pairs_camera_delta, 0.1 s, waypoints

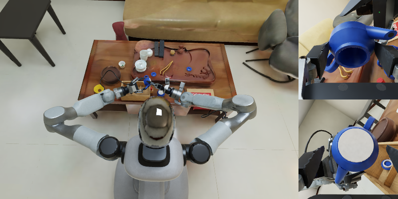R -6 -126 1169, -89 -41 17, 19 -2 98, 85. L -11 -124 1169, 92 -36 15, 32 92 22, 62. Camera 1176, 1 -47 -88

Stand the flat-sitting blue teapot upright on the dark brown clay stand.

R: position x=+29 y=+13 z=-6 rotation rx=+0.1 ry=+0.5 rz=-0.4 grip=+1 | L: position x=+0 y=+0 z=+0 rotation rx=-0.5 ry=-0.2 rz=+0.2 grip=-12
